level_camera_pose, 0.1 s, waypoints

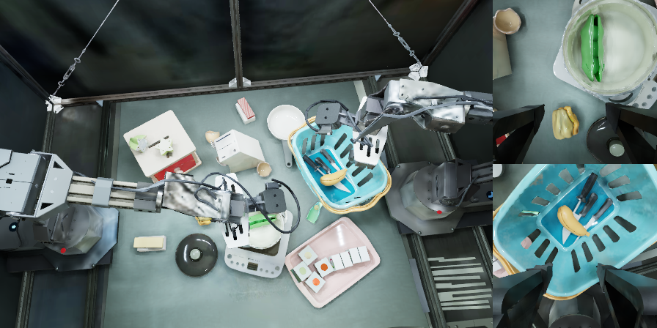R 245 675 306, -1 100 1, 26 -1 97, 44. L -43 739 178, 7 98 18, 19 16 -97, 61. Camera 878, -2 93 38, 100 2 0
R561669326499600501526499597044 L489685294507598518519516403061

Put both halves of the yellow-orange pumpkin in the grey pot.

R561669326499600501526499597045 L483684296507599514523512404063
